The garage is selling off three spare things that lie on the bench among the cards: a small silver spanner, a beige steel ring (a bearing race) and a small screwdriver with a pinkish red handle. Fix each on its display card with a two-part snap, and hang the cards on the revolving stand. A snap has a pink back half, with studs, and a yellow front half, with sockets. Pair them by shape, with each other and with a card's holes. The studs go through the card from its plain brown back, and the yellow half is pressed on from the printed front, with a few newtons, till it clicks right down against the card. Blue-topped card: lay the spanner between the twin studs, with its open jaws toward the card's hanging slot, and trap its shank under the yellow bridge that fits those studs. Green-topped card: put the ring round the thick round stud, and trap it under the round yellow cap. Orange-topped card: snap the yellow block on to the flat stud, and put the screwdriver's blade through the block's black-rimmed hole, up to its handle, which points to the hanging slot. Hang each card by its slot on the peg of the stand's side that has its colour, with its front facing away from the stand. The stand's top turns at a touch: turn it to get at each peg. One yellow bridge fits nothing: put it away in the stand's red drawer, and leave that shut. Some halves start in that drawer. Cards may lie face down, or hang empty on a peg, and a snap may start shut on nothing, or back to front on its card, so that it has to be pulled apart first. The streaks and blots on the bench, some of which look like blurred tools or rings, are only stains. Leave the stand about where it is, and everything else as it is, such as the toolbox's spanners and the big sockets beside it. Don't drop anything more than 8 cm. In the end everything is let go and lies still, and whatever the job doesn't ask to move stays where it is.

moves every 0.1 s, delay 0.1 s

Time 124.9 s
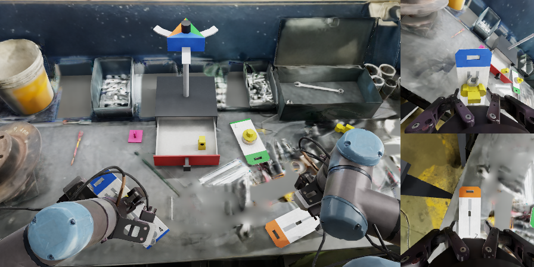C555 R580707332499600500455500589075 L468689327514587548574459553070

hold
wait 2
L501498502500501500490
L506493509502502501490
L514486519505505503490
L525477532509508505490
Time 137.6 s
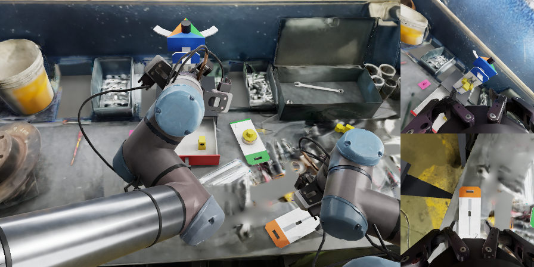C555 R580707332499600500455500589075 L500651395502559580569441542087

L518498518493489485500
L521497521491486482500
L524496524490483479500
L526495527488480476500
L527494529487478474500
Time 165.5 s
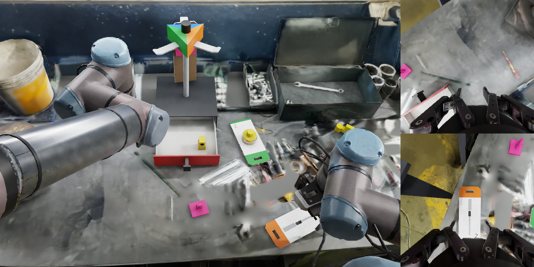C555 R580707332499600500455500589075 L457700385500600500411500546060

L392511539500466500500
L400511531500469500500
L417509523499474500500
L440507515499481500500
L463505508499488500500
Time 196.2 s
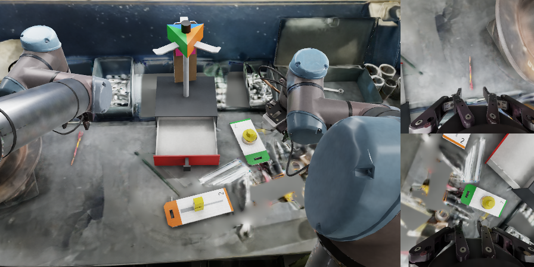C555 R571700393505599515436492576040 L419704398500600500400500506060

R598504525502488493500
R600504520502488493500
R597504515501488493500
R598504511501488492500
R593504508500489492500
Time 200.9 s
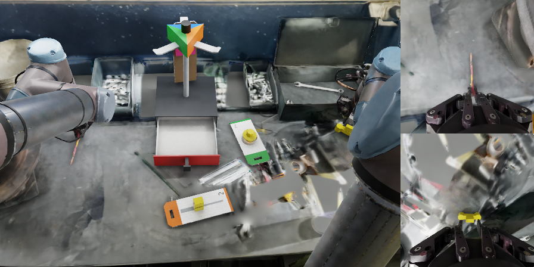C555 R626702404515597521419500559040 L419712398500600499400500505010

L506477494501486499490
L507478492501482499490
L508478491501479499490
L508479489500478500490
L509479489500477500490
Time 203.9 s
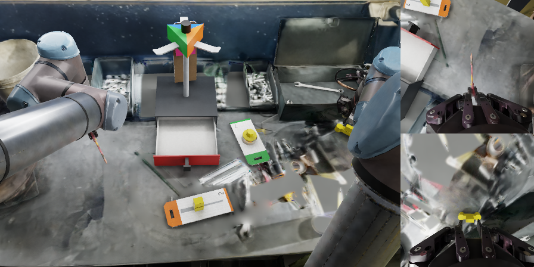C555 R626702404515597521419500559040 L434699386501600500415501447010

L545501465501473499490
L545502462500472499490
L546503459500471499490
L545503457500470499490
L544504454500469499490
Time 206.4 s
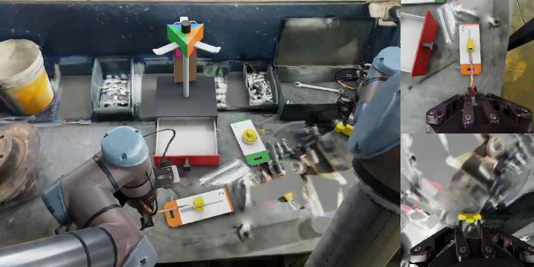C555 R626702404515597521419500559040 L477705330504600501527500404010

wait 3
L502500501
L503500502
L505500503
L507501504
L509500505
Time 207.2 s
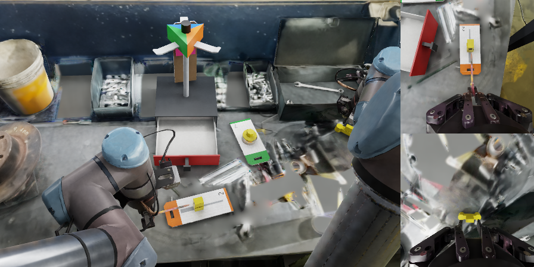C555 R626702404515597521419500559040 L477705330504600501528500404010

L510500505
L511500504
L512500504
L512500504
L513500504
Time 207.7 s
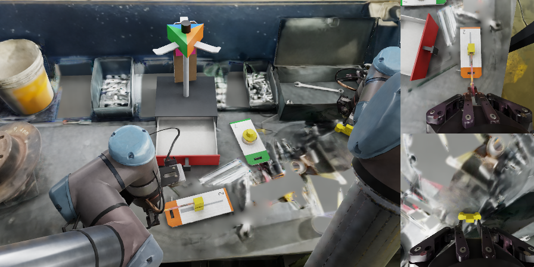C555 R626702404515597521419500559040 L480705331504600501528500404010

L514500504
L515500504
L517500504
L519500505
L520500505
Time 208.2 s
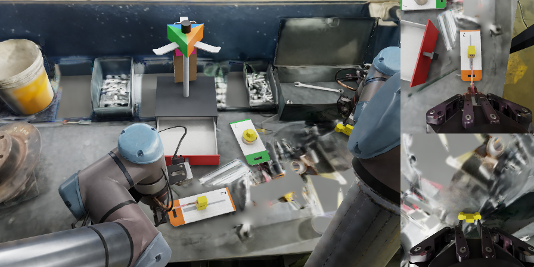C555 R626702404515597521419500559040 L484705333504600501528500404010

L521500506
L521500506
L522500506
L522500506
L521500506
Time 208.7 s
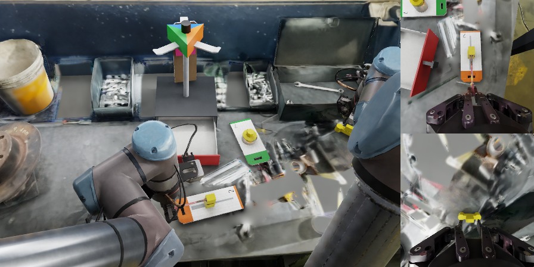C555 R626702404515597521419500559040 L490705334504600501528500404010

L517500504
L516500504
L515501504
L514501504
L513501504
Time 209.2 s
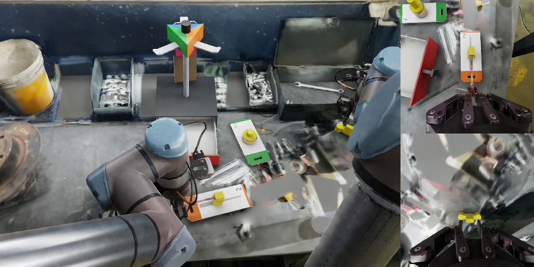C555 R626702404515597521419500559040 L495705336504600501528500404010

L512500503
L510500503
L508500502
L507500502
L505500501500500500530
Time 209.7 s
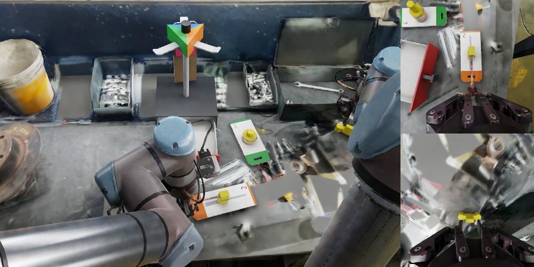C555 R626702404515597521419500559040 L499705337504600501528500404010

L503500501500500500530
L502500501500500501530
L501500501500500501530
L500498500500501501524
L500496500499501500510
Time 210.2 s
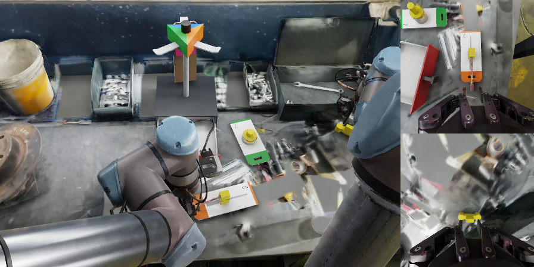C555 R626702404515597521419500559040 L500705337504600502528500404038

L499490500499500500518
L499485500500500500518
L498483500500500500521
L498483500500500500520
L498487500500500500508
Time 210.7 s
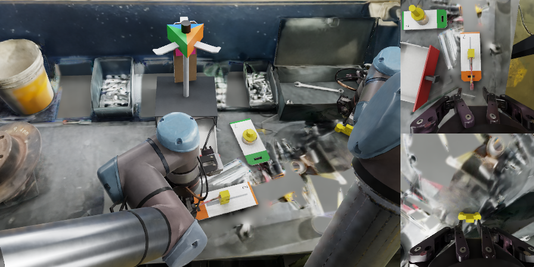C555 R626702404515597521419500559040 L500702337503600501528500404058

L499491500500500500507
L499495500
L499497500
hold
hold
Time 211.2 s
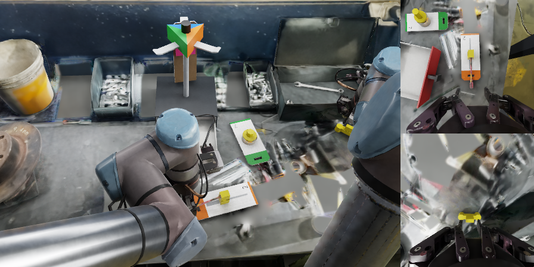C555 R626702404515597521419500559040 L499700337503600501528500404066

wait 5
L500503500500500497500
L500505499501500495500
L499510499503500489487
L498514498504499484487
L498517498505499480478
L497519498506499477478
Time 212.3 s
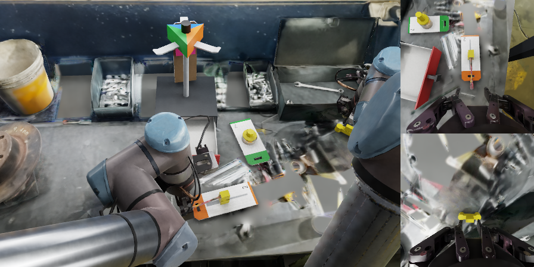C555 R626702404515597521419500559040 L499702337511599503528500404060

L498520498505499480482
L499521498504499483484
L501520499503500488486
L503520500502500493487
L503515500501500496494
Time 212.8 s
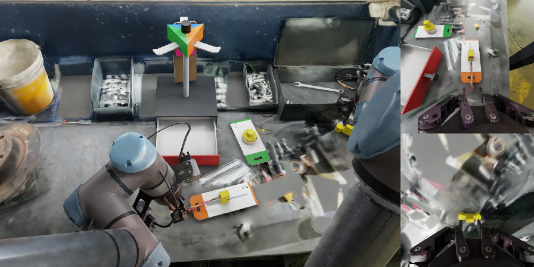C555 R626702404515597521419500559040 L499707337529595509529500404036

L503514500500500498492
L504513500
L503511500
L503509500
L502507500
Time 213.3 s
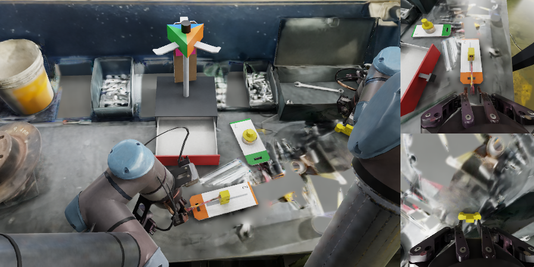C555 R626702404515597521419500559040 L500711337532594509529500404028

L501505500
L501503500
L501502500
L501501500500500500472
L501500500500500500472
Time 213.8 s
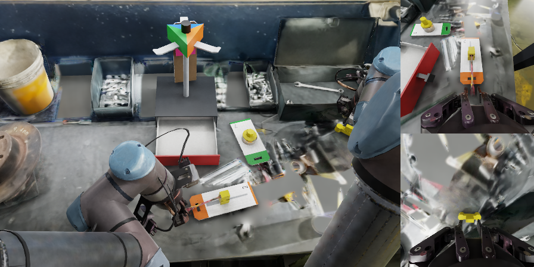C555 R626702404515597521419500559040 L500713337532594509529499404028

L501500500500500500472
hold
L500500500500500500486
L500500500500500500490
L499499500500500501490
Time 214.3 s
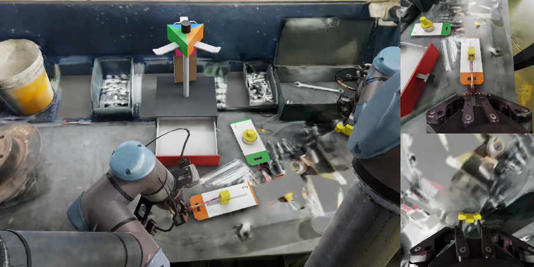C555 R626702404515597521419500559040 L500713337532594509529499404010

L499498500500500503490
L498495500499500506490
L497492500498500509490
L497489500497500511490
L497488500497500513490
L497487500497501513490
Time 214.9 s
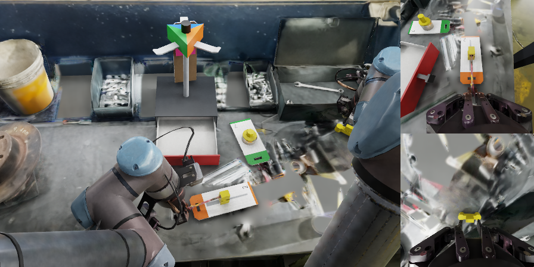C555 R626702404515597521419500559040 L500711337526596508529500404010

L497486499497501514490
L497486500497501514490
L497485500496501514490
L498487500497500512490
L498489500497500511490
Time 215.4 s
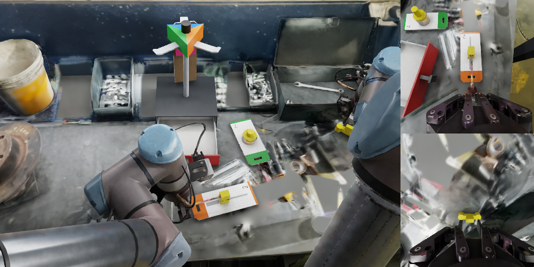C555 R626702404515597521419500559040 L499708337512599503528500404010

L499492500498500507490
L499495500499500505490
L499497500
L499498500
hold
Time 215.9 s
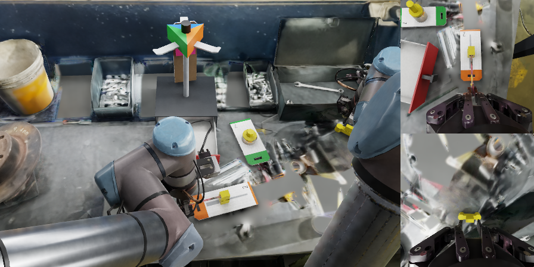C555 R626702404515597521419500559040 L499706337504600501528500404010

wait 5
L501500500
L502500500
L503500501
L505501501
L506501502
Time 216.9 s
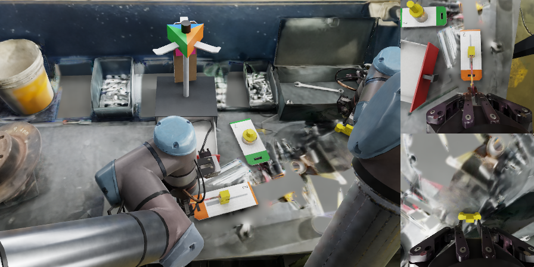C555 R626702404515597521419500559040 L499705337504600501528500404010

L506501502
L506501501
L505501501
L505501501
L505501501
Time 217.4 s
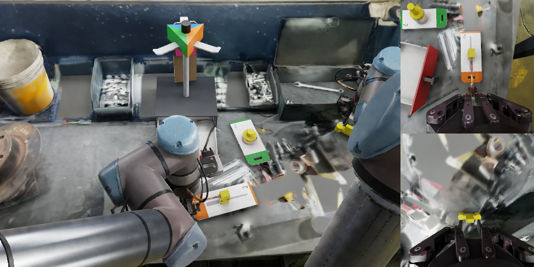C555 R626702404515597521419500559040 L500705338504600502528500404010

L504500501
L504500501
L504500501
L504501501
L503501500
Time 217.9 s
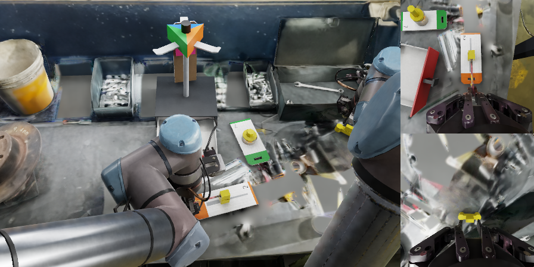C555 R626702404515597521419500559040 L502705338504600502528500404010

L503501500
L503501500
L504501501
L503501501
L503501501
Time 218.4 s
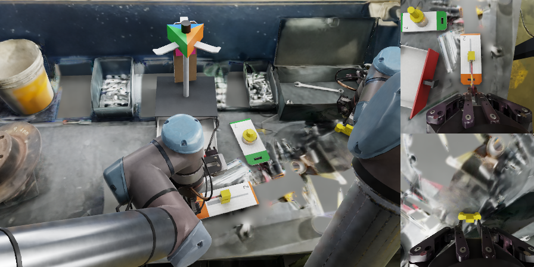C555 R626702404515597521419500559040 L503705338504600502528500404010

L503501500
L502501500
L502501500
hold
hold
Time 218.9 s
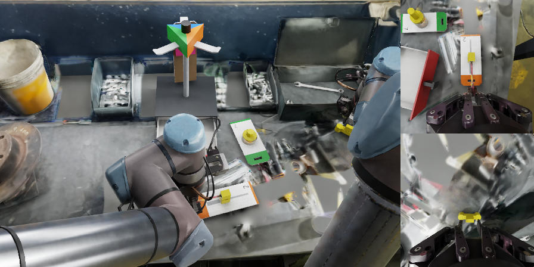C555 R626702404515597521419500559040 L503705338504600501528500404010

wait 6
L501500500
L503500501
L505500502
L508500503
L509501503
L511501503
L512501503
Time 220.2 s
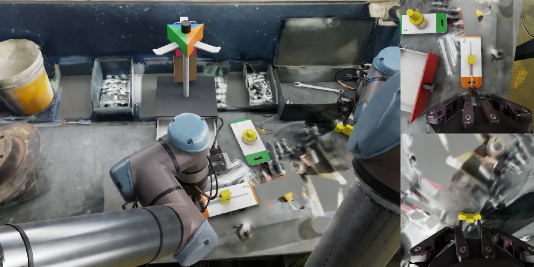C555 R626702404515597521419500559040 L505705339504600501528500404010

L513500503
L513500504
L514500504
L513500504
L510500503
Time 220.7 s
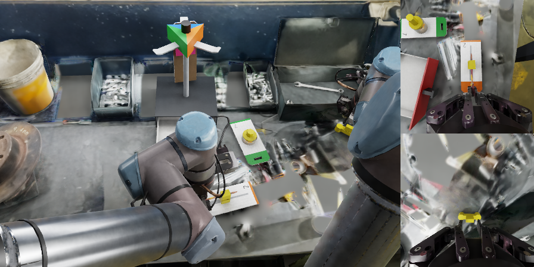C555 R626702404515597521419500559040 L509705340504600501528500404010

L510500502
L509500502
L509500502
L508500502
L508500502
